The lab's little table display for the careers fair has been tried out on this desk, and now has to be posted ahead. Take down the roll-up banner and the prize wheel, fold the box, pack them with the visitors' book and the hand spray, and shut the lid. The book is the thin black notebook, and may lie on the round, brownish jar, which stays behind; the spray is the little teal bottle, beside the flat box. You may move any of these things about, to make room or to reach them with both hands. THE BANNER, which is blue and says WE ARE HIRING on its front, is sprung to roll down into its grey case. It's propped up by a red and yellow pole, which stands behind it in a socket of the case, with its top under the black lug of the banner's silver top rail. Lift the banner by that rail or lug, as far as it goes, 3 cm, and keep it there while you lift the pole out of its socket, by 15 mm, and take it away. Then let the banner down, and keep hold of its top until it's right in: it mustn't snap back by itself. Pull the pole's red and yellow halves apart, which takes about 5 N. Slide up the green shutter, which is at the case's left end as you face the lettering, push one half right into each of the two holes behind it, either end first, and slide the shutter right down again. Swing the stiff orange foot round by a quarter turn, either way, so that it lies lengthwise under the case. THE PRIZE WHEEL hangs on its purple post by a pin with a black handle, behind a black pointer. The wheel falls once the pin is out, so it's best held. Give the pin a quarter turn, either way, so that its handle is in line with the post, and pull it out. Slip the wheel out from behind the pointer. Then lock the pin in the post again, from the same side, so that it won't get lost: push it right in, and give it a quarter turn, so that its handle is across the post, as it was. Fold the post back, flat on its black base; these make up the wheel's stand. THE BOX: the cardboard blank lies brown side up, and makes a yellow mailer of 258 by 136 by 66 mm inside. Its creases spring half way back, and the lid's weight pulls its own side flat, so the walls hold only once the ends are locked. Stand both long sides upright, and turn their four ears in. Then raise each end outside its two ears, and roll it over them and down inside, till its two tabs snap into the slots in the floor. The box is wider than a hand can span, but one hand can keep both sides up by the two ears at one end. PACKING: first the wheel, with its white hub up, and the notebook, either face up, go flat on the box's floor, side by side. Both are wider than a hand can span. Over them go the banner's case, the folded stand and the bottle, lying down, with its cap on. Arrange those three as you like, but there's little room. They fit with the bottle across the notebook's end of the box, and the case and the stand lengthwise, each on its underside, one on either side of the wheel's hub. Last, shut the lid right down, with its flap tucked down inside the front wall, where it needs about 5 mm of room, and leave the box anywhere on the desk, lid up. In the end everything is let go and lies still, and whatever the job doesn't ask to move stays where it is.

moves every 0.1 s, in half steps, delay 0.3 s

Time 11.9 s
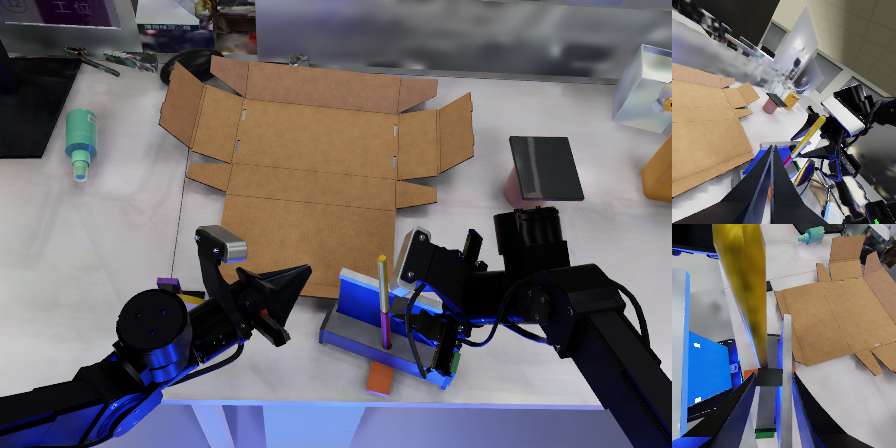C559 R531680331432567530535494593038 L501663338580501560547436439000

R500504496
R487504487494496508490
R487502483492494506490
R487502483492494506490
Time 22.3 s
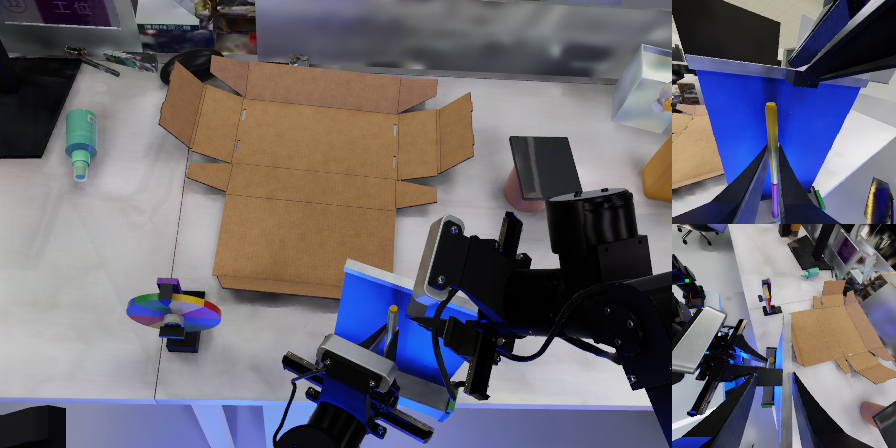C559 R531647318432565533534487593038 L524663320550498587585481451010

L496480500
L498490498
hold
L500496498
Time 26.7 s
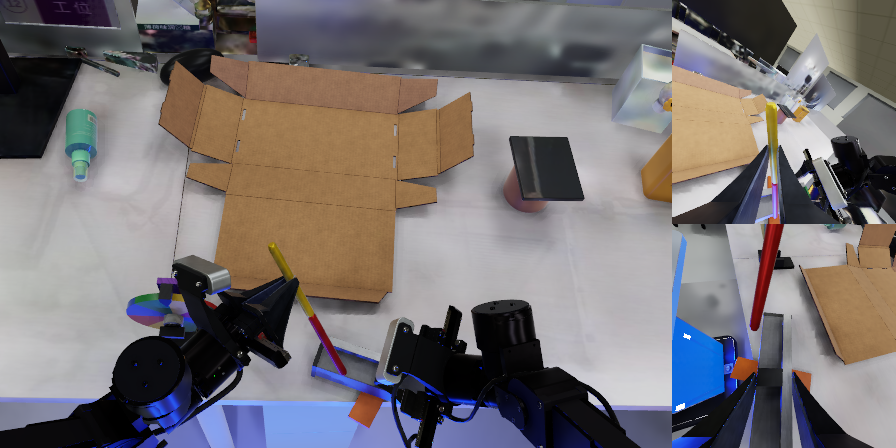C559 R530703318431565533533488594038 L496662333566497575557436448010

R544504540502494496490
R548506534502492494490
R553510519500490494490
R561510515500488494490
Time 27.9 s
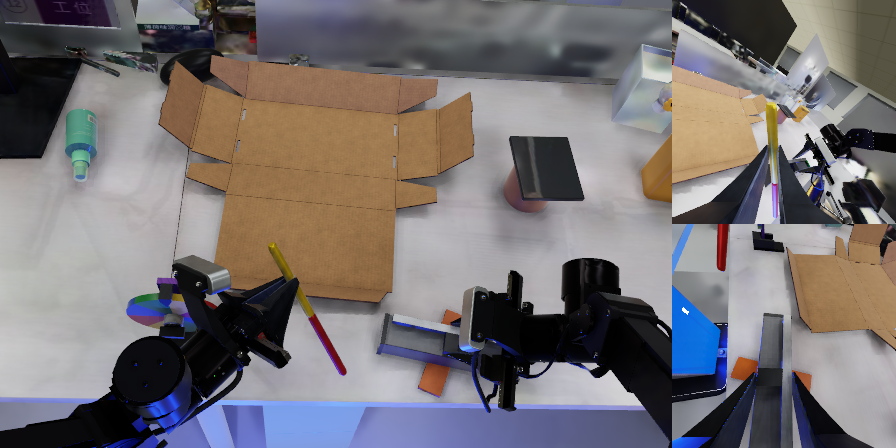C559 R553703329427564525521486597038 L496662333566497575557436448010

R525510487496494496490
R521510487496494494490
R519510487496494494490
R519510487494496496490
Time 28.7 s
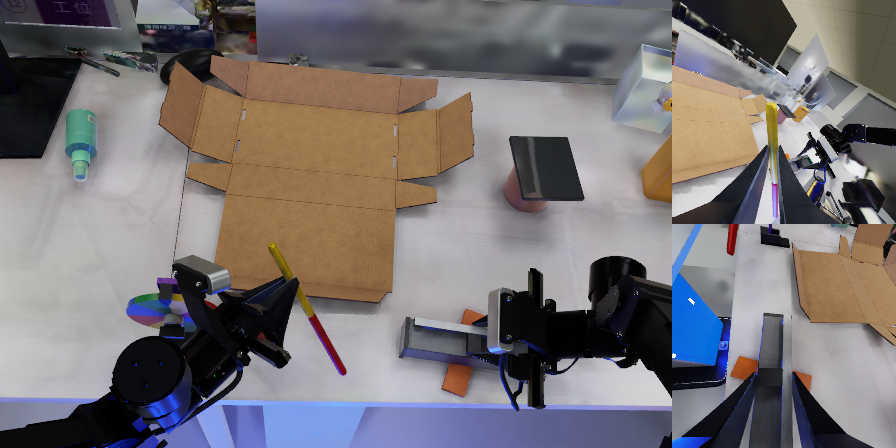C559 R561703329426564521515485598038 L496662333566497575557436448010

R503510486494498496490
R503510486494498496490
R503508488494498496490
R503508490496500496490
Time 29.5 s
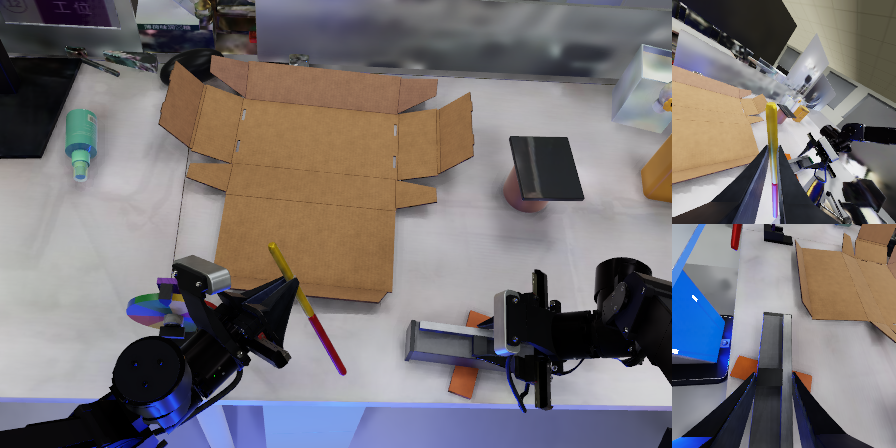C559 R563703329426565519513486598038 L496662333566497575557436448010

hold
hold
hold
hold
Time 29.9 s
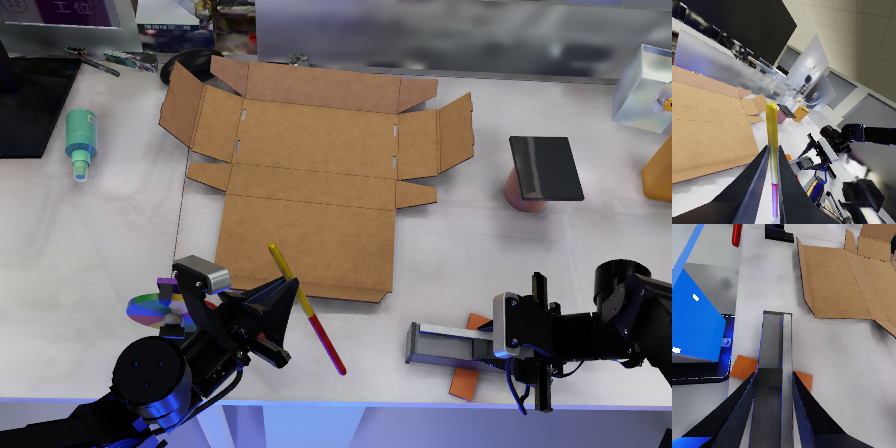C559 R563704328427565519513486598038 L496662333566497575557436448010

R500500500500500500518 L517506511489498489491
R500500500500500500518 L533514520481496475491
R516492499498500498515 L542514528476494465491
R530482498496500498500 L542508530476492461491
R542478496496500498500 L542504532476492461491
R540480492494500498500 L542508530474492461491
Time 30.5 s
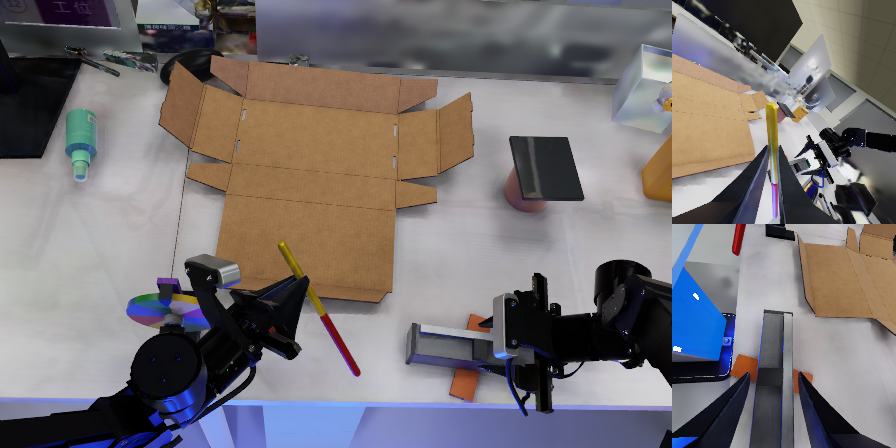C559 R563704328427566519513486598052 L499665335565498576554431452010

R544488490492500498500 L542510530474492461491
R548494492490500497500 L542510530474492461491
R550500489490500497500 L542510530474492461491
R550500489490500497500 L542510530474492463491
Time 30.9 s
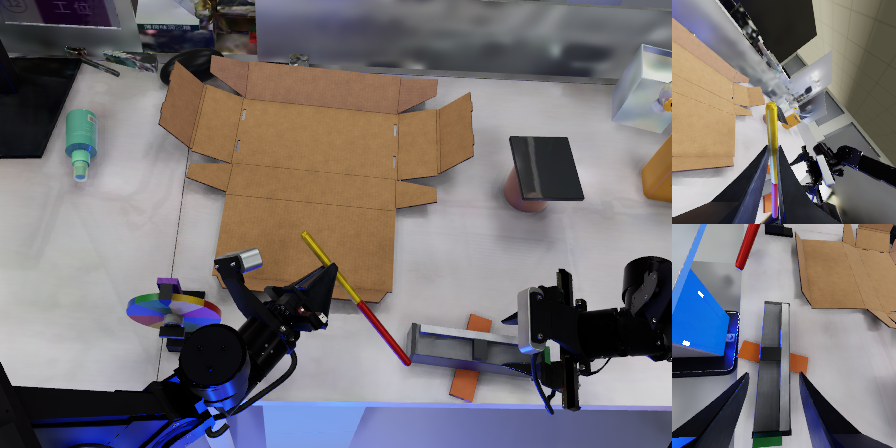C559 R571700327429568518514489598054 L508670341561496580536412468010

R530500492494500498500 L525506517483494477491
R526500495494500498496 L523508515485494479491
R528500495494500498500 L525510519483494479491
R532502494494500498500 L527510519483496479491
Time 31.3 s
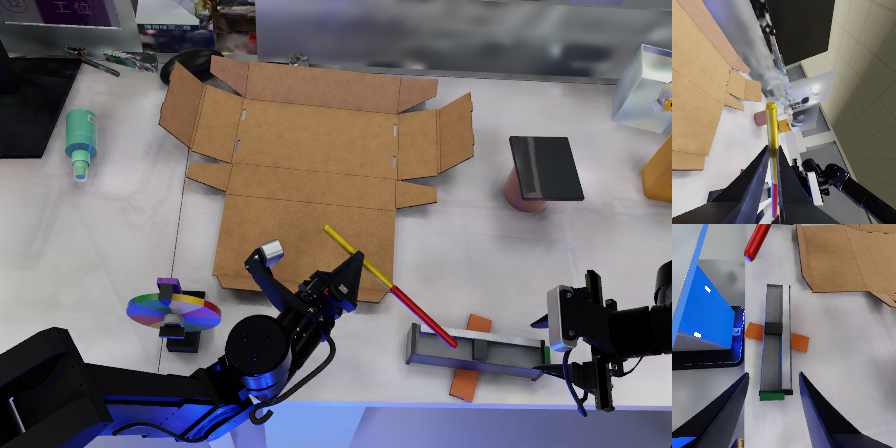C559 R580699325431571515515494599054 L516673346556496583517403484010

R518502495 L515504511489496487491
R514502497496500500500 L512506507491496488491
R514500499 L514506507491496488491
R518500497498500498500 L514506509491498488491
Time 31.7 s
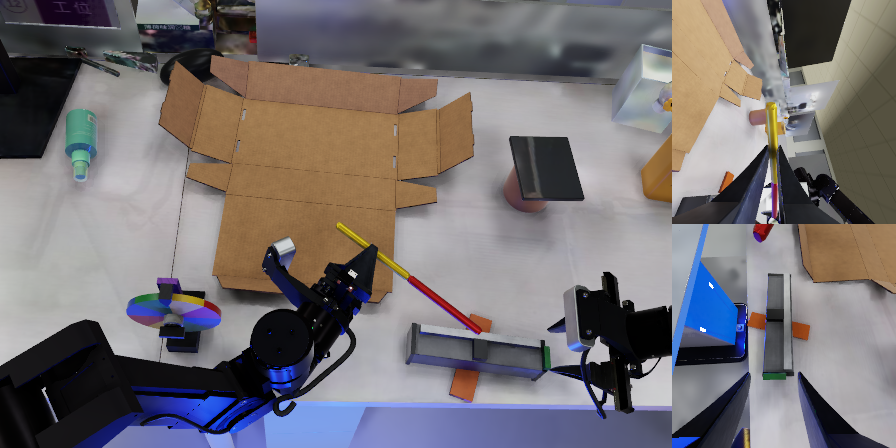C559 R585699325433573513515497599051 L520675349553497585506401492010

R516502497 L513504509491498490491
R514502497496500500500 L513504509491498490491
R514502497 L513506509491496490491
R512502497 L510506507492496492491
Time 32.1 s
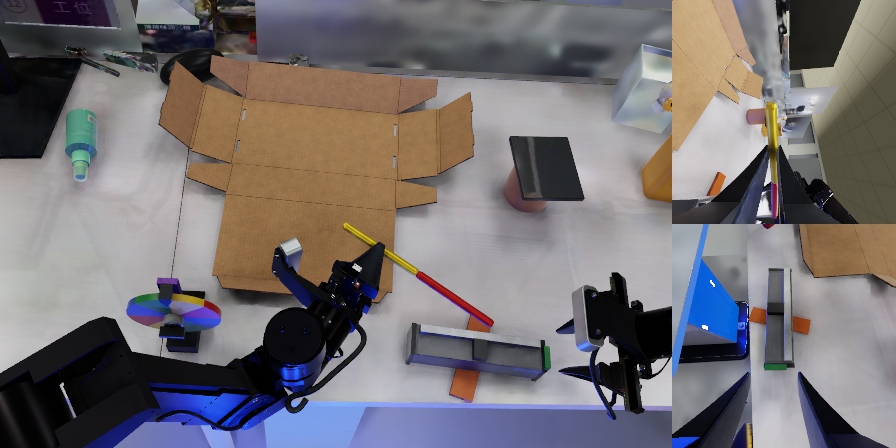C559 R588698324434574512515498599051 L523677351552497585498400498010

R506502500 L506504504494498496491
hold
hold
hold
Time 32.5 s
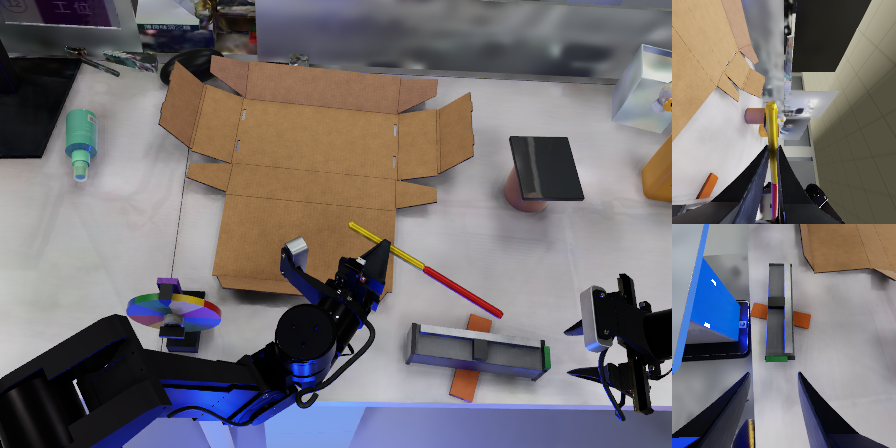C559 R591698324434574511516500599051 L525678352550498586493400502010

hold
hold
hold
hold
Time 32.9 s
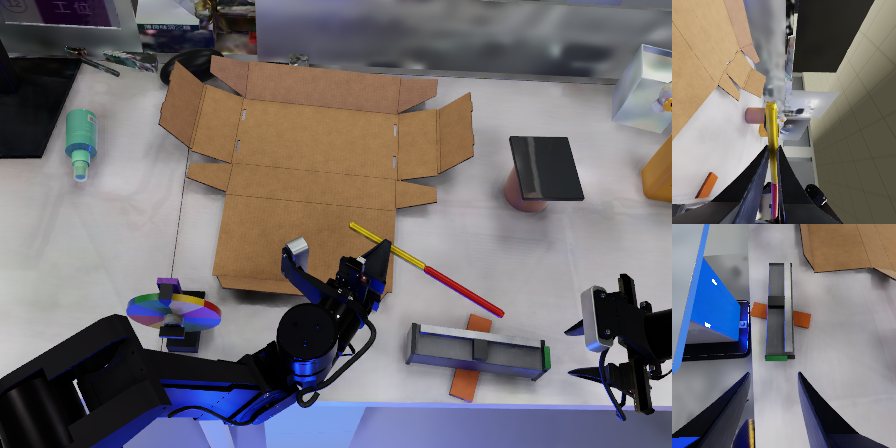C559 R591699324434574510515500599051 L525678352550499586493400503010

hold
R488512501
R478526503
R472536505
R472536509
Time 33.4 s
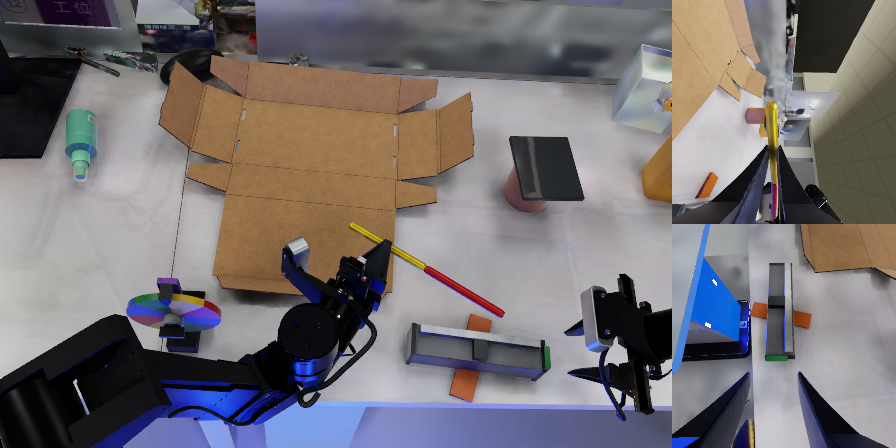C559 R591699324433574510515500599051 L525678352550499587493400503010

R482520509
R492506508
R498500506502504500460
R498498502500504500460
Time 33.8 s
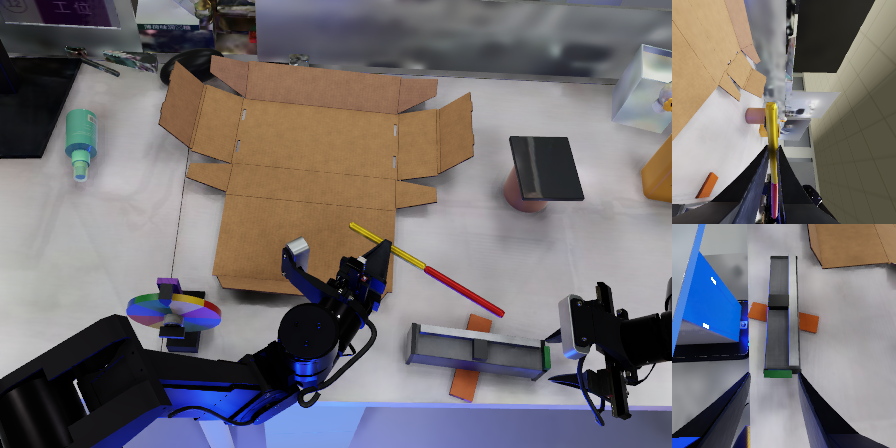C559 R586705323433574509514501599051 L525678352550499587493400503010

R498498502500502502463
R498498500500502500471
R498498500500502500471
R498498500500502500471
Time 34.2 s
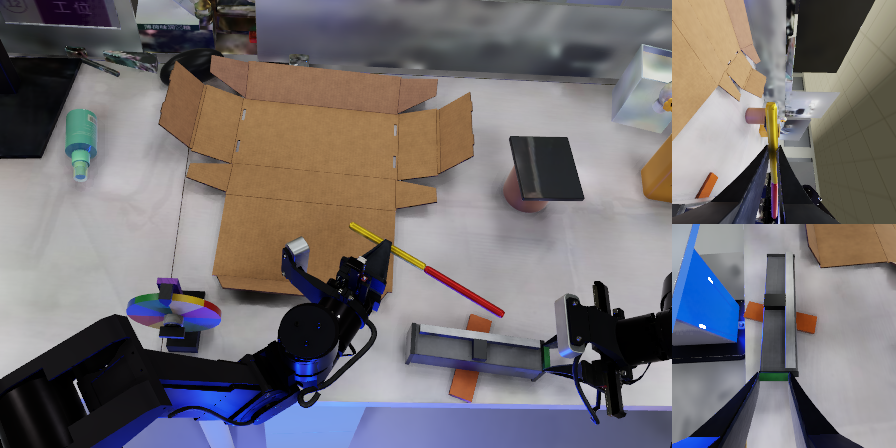C559 R586706324434574510515500599030 L525678352550499587493400503010

R498486502
R500474502
R500464502
R500464502
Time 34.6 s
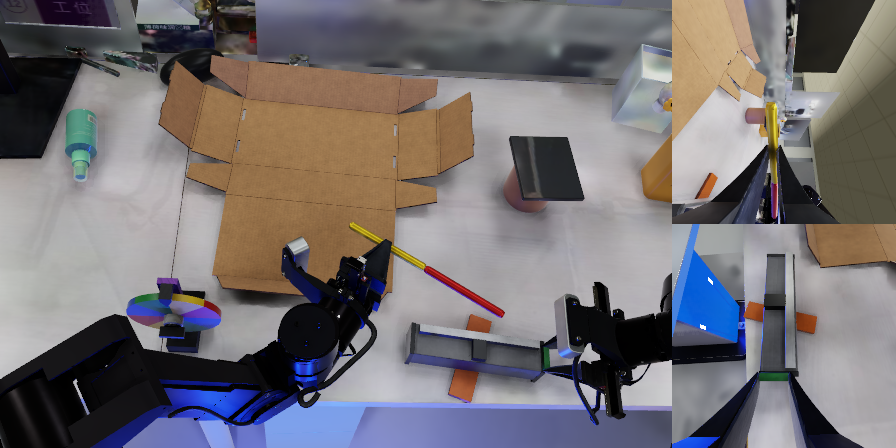C559 R586706324434574510516500599030 L525678352550499587493400503010

R500476502
R500490500
R498492500500500502527
R498492500500500502527
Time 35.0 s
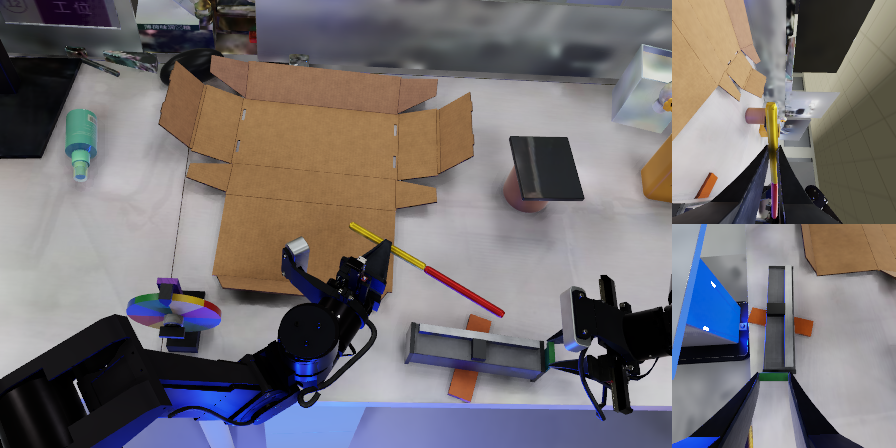C559 R586700324434575510516501599030 L525678352550499587493400503010

R498494500500500502523
R500498500502500502506
hold
hold
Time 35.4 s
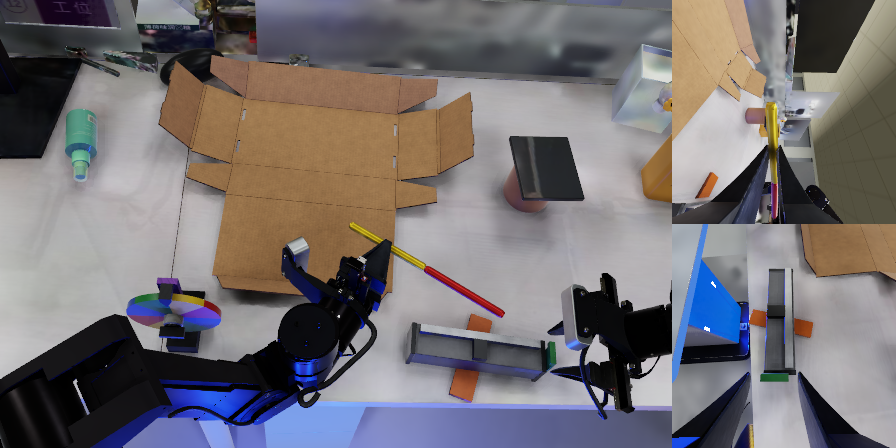C559 R585700324434574510516501599053 L525678352550499587493400503010

hold
R508484500
R518468499
R502432500500506500496
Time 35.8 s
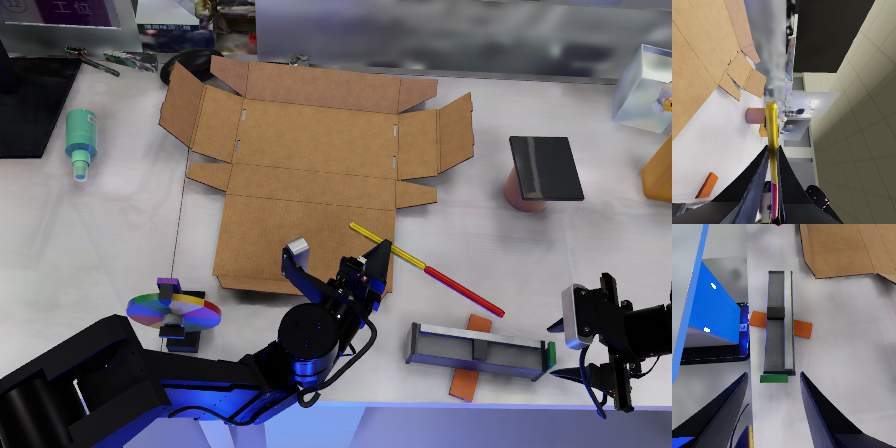C559 R585699324433574510516501599056 L525678352550499587493400503010

R482404499498512500500
R454400504498524500486
R436412509496534502488
R433444512496538504485
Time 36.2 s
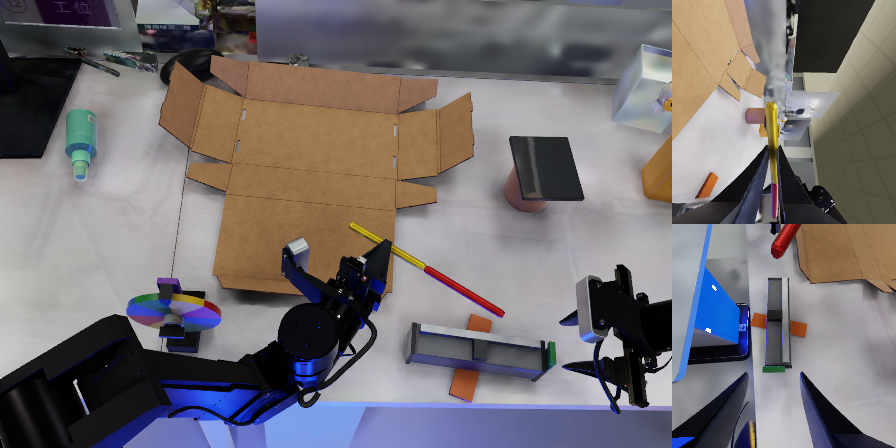C559 R587691325434574513518499598054 L525678352550499587493400503010

R443470513496536504490
R457486514496532502494
R475492515498522500500
R479496513500518500500
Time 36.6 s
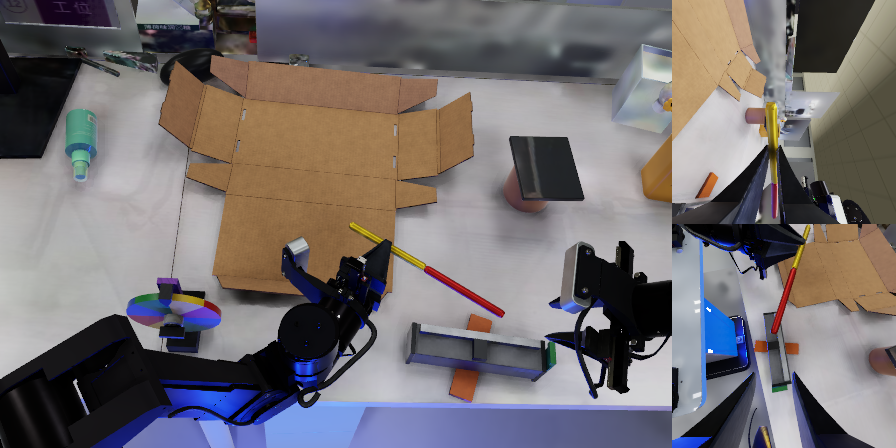C559 R577676325437574523532498595039 L525678352550499587493400503010

R481502511500518500500
R481502511500516500500
R487504513500514498500
R491504511500512496500
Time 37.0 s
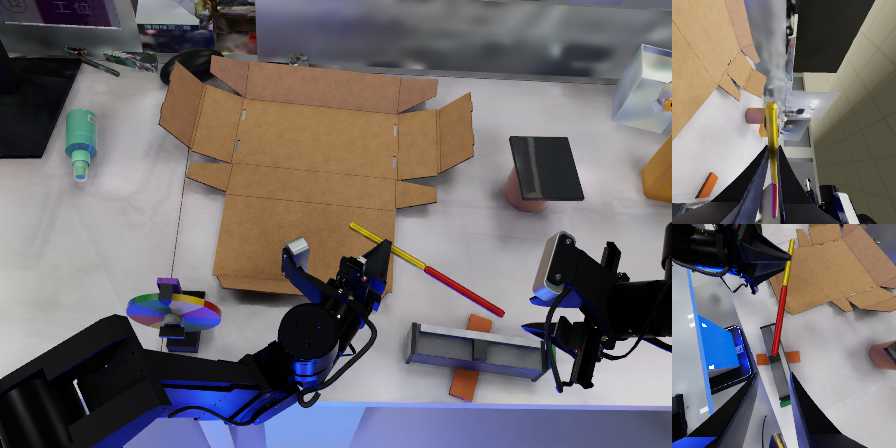C559 R569674325440574531546501589033 L525678352550499587493400503010

R491504511500512496500
R491504511502512498500
R491504511502512498500
R497502512502510496500
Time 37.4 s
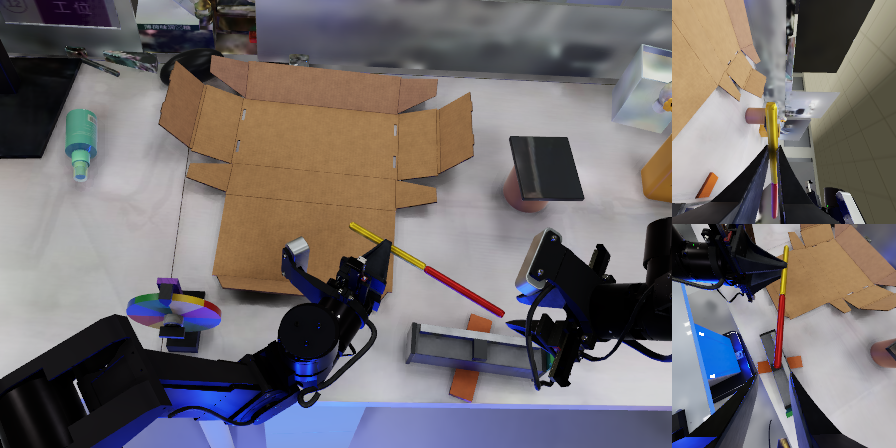C559 R565674326441573535552501585033 L525678352550499587493400503010

R503502512502506496500
R507504510
R506504508
R506502508
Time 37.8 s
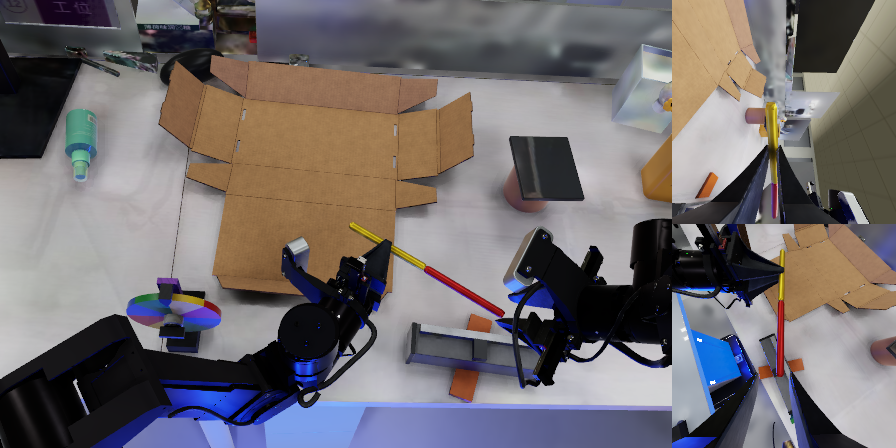C559 R563674326443573538556501583033 L525678352550499587493400503010

R506502508
R504502506
R502502504
hold
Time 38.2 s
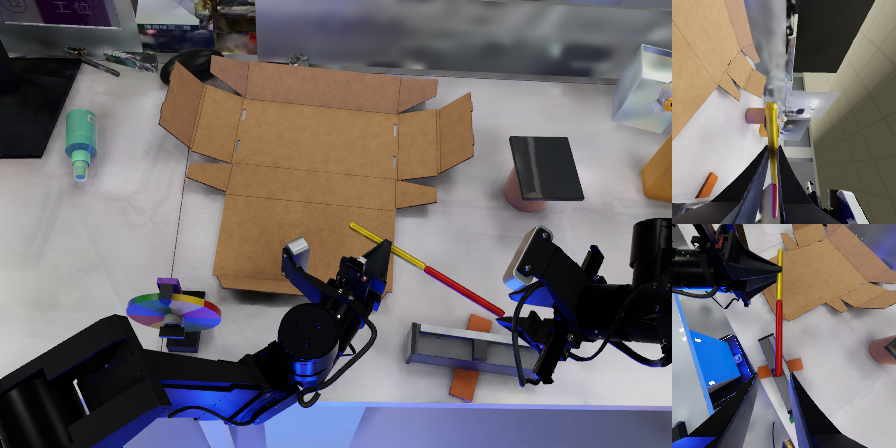C559 R563674327444573538557501582033 L525678352550499587493400503010

hold
hold
hold
R492512504
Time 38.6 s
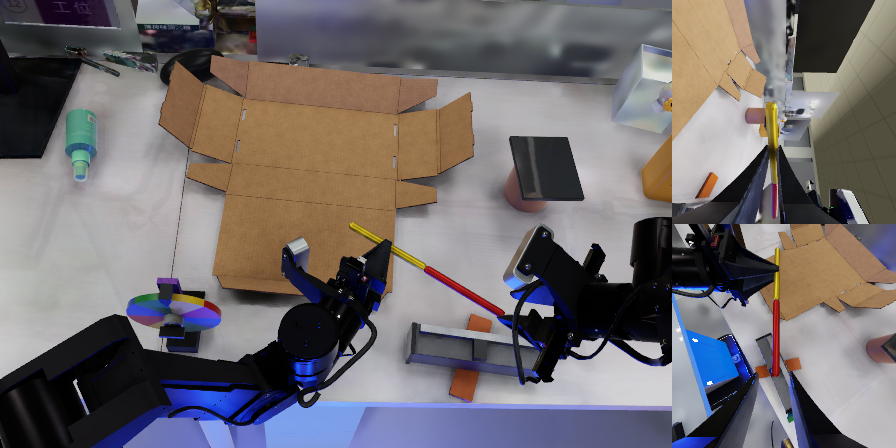C559 R563674327445574539557500582033 L525678352550499587493400503010

R485524511
R481530515
R483530517
R489518513
R496506506
R500498502500500502468
